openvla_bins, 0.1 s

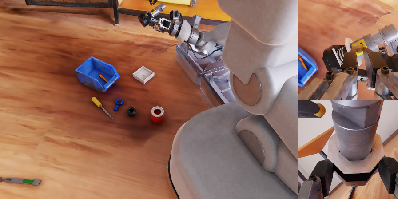R -22 -342 1042, -94 -27 -21, -19 -9 98, 52. L 12 -393 1003, -8 24 97, 99 -10 11, 11. Camera 867, 0 -66 -75

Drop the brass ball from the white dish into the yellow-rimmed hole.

128 128 128 128 128 128 27 129 130 131 128 128 128 9
